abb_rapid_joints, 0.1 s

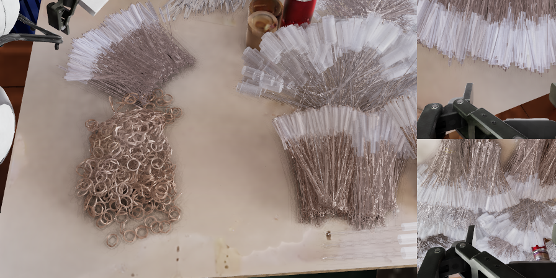R joints -4 -63 -8 -161 -4 125 -9, 344 -445 388, 46 -2 -89, 0 100 -3, 88. L joints -13 54 6 -62 6 123 -73, 801 278 125, 17 14 -98, -85 52 -7, 88. Camera -3 4 890, 53 -1 -85, -2 -100 0
T_ROB_R: MoveAbsJ [-3.6,-63.0,-7.5,-161.0,-4.2,125.4,-8.9], vmax, fine, tool0;
T_ROB_R: g_MoveTo 88.4;
T_ROB_L: MoveAbsJ [-13.4,53.9,6.1,-61.6,5.5,122.7,-73.1], vmax, fine, tool0;
T_ROB_L: g_MoveTo 88.1;

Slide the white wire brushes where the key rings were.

T_ROB_L: MoveAbsJ [-12.3,58.2,6.0,-59.1,4.7,124.6,-75.7], vmax, fine, tool0;
T_ROB_L: g_MoveTo 88.0;
